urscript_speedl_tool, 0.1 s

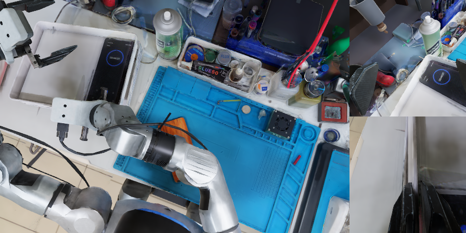R -217 640 121, -64 73 25, 16 -19 97, 7. L -213 489 252, 78 37 51, 41 32 -86, 82. Camera 765, 0 99 16, 100 0 0

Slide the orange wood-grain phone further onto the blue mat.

speedl(in_tool([0.009, 0.026, 0.018, 0.00, 0.00, 0.00]), a=5) # right
rq_move(255) # right
speedl(in_tool([0.000, 0.000, 0.000, 0.00, 0.00, 0.00]), a=5) # left
rq_move(0) # left
